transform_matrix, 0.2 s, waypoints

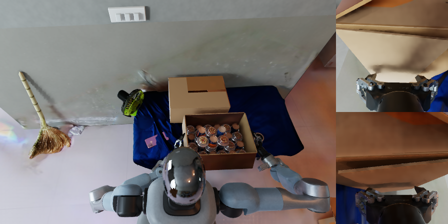R 466 -468 123, 89 45 1, 1 -4 100, 104. L 447 -59 121, 85 -52 1, -1 -3 -100, 104. Camera -171 47 1320, 56 0 -83, -1 -100 -1
right matrix: -0.450 0.012 0.893 0.466 0.892 -0.036 0.450 -0.468 0.038 0.999 0.005 0.123; gripper: 0.104
left matrix: -0.521 -0.010 0.854 0.447 -0.853 -0.032 -0.521 -0.059 0.032 -0.999 0.008 0.121; gripper: 0.104

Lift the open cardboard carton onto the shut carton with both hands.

right matrix: -0.467 -0.035 0.884 0.473 0.883 -0.065 0.464 -0.458 0.042 0.997 0.061 0.158
left matrix: -0.544 0.039 0.838 0.442 -0.838 -0.062 -0.542 -0.069 0.031 -0.997 0.067 0.160
